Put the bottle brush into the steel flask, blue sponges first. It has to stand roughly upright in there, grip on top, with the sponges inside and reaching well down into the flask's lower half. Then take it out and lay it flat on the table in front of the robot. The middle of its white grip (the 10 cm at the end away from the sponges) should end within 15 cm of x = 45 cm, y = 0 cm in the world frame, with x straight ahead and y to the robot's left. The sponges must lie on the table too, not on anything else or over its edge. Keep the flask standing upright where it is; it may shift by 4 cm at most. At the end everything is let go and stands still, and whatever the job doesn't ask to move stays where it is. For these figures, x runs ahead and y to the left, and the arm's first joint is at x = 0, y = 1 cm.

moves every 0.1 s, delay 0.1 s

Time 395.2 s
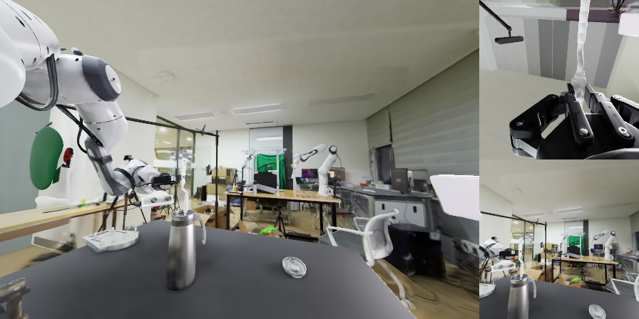C495 R446508386583484446555503584021e389445335

R500533498505502503490
R499531498505502503490
R499529497505502503490
R500527497505502503490
R500525497505502503490
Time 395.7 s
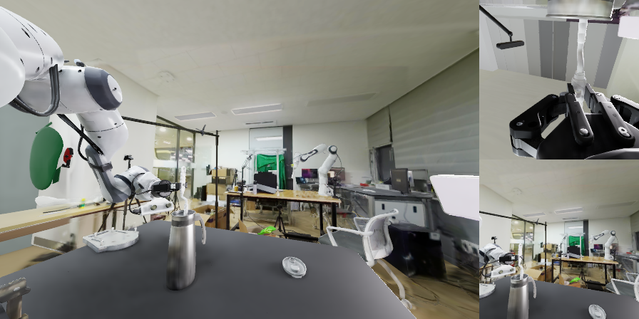C495 R446515386583484446555503584021e388451337

R500524497505501504490
R500524497505501504490
R500522496505502504490
R500519496505502503490
R500516496505502503490
